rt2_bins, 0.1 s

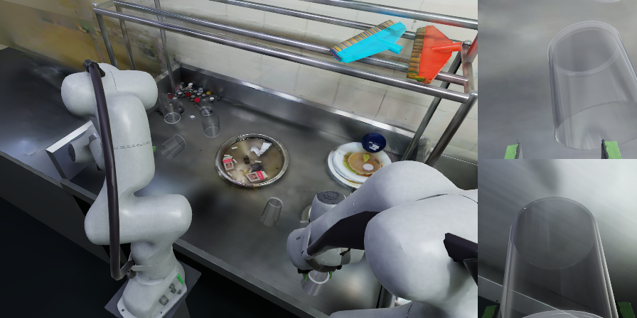R 232 -136 58, -8 -10 -99, 55 -84 4, 69. L 436 720 92, 86 -19 -47, -22 -98 0, 50. Camera -274 -129 984, 64 35 -69, 48 -88 0

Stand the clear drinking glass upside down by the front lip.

0 128 128 128 128 128 128 171 128 128 128 128 128 128 110
